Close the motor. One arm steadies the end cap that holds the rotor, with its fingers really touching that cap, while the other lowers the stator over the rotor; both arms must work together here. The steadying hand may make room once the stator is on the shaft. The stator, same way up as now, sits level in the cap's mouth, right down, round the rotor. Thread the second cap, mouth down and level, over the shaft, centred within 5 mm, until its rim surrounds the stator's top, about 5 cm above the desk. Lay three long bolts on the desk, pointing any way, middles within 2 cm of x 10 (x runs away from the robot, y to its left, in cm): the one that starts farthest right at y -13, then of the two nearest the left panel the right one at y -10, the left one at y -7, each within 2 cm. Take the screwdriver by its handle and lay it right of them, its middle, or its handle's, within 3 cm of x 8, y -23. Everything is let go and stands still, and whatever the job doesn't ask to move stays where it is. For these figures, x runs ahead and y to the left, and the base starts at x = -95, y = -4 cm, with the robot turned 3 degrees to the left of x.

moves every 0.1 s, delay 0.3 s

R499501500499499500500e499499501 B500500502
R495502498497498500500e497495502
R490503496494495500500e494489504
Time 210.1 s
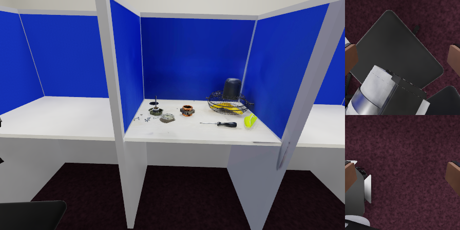C525 R632558287500595531600498507074e698521227 L382575342498596526576519438074e346577326 E500524

R485504494491492500500e491483506
R481505493488491501500e488478509
R478505492485490502500e484474512
R474504491484489503500e481471515
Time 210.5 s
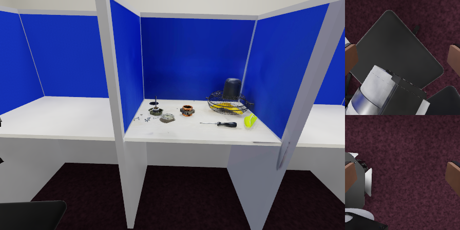C525 R628559285498597523599499514074e696516229 L382575342498596526576519438074e346577326 E500524

R470503491483489504500e477468517
R466502492482489505500e472466521
R463500495481490507500e469465524
R461499500481492509500e465466526
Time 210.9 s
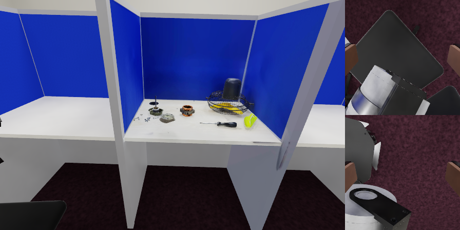C525 R614561280490599493594511532074e686502236 L382575342498596526576519438074e346577326 E500524

R458499505483493511500e462468527
R456500511485495512500e458470529
R456501520487498513500e454472532
R456504529490501513500e451475534
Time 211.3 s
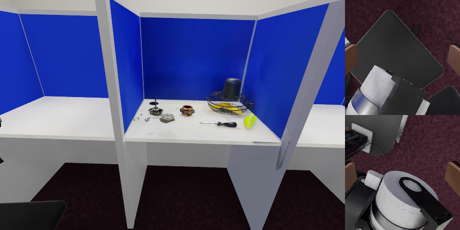C525 R595560280478591464586536537074e669488247 L382575342498596526576519438074e346577326 E500524

R457508537493503512500e448479535
R460512545496505512500e446484536
R464517552501506511500e444488535
R469522559505507508500e443493534
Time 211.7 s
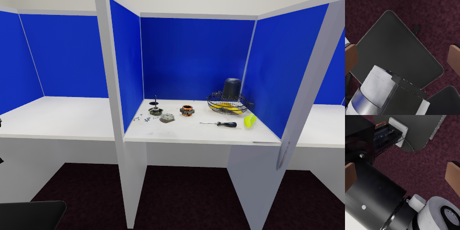C525 R577561291461579453577556531074e650479259 L382575342498596526576519438074e346577326 E500524

R476526564508507506500e442498534
R483529567511507504500e442503533
R489530569514506502500e443507530
R495528569517504499500e444510527
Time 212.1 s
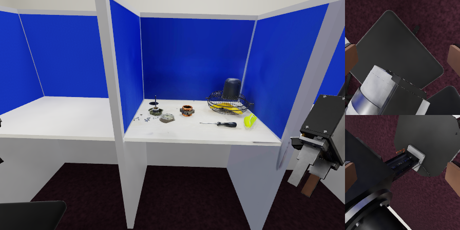C525 R562570317445575463570565527074e625475273 L382575342498596526576519438074e346577326 E500524

R500526569518503497500e446513524
R503522566519502495500e449516521
R505518563520500493500e451518517
R506513559520498493500e454519515
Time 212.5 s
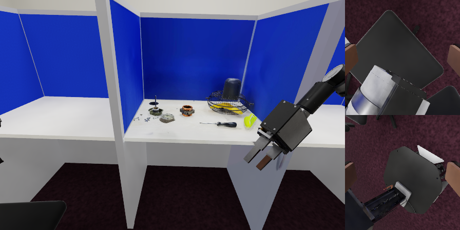C525 R558583353442581491572556541074e598480285 L382575342498596526576519438074e346577326 E500524

R506508555520497492500e458520512
R504503549519497491500e462519509
R501500543517496492500e466519507
R500497538515495492500e471518506
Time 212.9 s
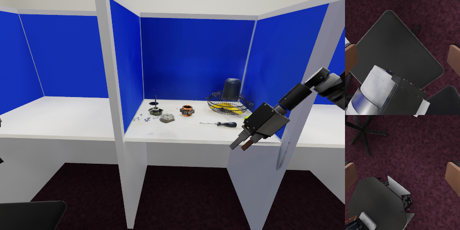C525 R559587379451585517576532557074e579488291 L382575342498596526576519438074e346577326 E500524

R499496532514495492500e475516504
R497495526512496494500e479514502
R497495520509497495500e484511502
R498496513506497496500e489508501
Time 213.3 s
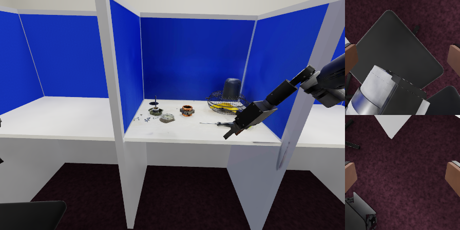C525 R559585395458584534573509567074e567495293 L382575342498596526576519438074e346577326 E500524

R498498507503498498500e494505501
R499500503e498502500
hold
hold
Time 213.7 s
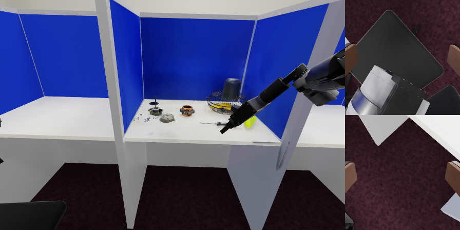C525 R558584400461583540571501570074e562498294 L382575342498596526576519438074e346577326 E500524

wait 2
L507502503501500499500
L515503505502499498500
L527504509504498496494e495495498
L537506513506498495494e496494498
L546508517508497494491
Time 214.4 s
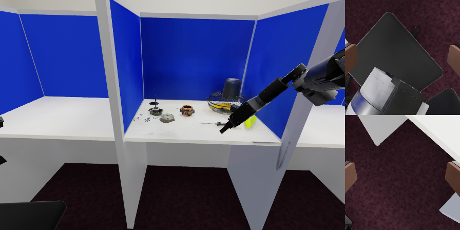C525 R558584400461583540571500570074e562498294 L387576344501596529577518439073e348577326 E500524

L559509521510497492492
L563511522510497492490
L565511522510496491492
L565511522510496491490
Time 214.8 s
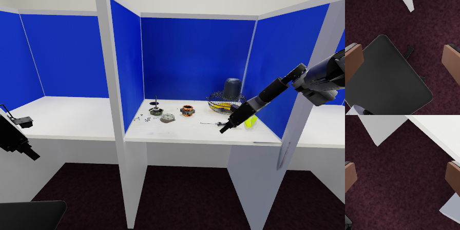C525 R558584400461583540571500570074e562498294 L410579354509590543582518445061e355579329 E500524

L565511522510497491491
L565511522510497491489
L565512521510497492492
L565512521510496492490e539520500
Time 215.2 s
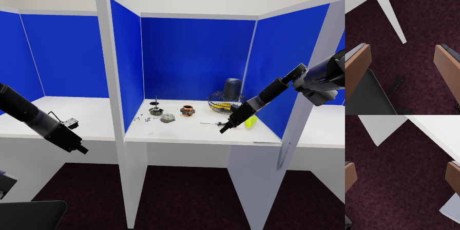C525 R558584400461583540571500570074e562498294 L435583364517581556587514452050e368585332 E500524

L564512522510496491491e540521498
L565512521510497491490
L565511521510497491492
L562511521510497491490
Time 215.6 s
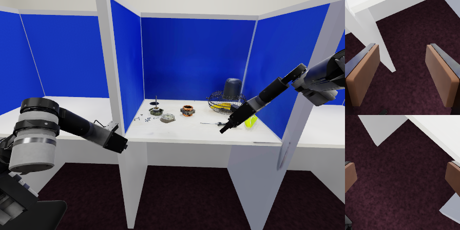C525 R558584400461583540571500570074e562498294 L468588376525565572591509460033e386592333 E500524

L560511520509496492492
L550510516507497494493
L540508512506498495494
L526505508504498496500e513495499
